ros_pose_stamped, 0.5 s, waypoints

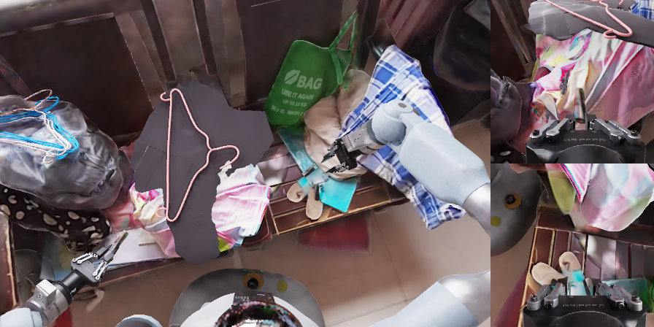R 481 -196 234, -11 35 -93, 90 43 6, 31. L 197 390 248, 69 -39 -61, -50 -87 -1, 15. Camera 132 20 1319, 30 2 -95, 7 -100 0
right_pose: {position: {x: 0.4812, y: -0.1958, z: 0.2336}, orientation: {x: -0.518, y: -0.836, z: -0.122, w: 0.138}}
right_gripper: {position: 0.0310}
left_pose: {position: {x: 0.1966, y: 0.3905, z: 0.2481}, orientation: {x: 0.865, y: -0.234, z: 0.429, w: 0.112}}
left_gripper: {position: 0.0153}

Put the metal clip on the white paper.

right_pose: {position: {x: 0.5584, y: -0.2222, z: 0.1129}, orientation: {x: -0.422, y: -0.898, z: -0.006, w: 0.122}}
right_gripper: {position: 0.0319}
left_pose: {position: {x: 0.1767, y: 0.3966, z: 0.1004}, orientation: {x: 0.886, y: -0.149, z: 0.433, w: 0.074}}
left_gripper: {position: 0.0000}
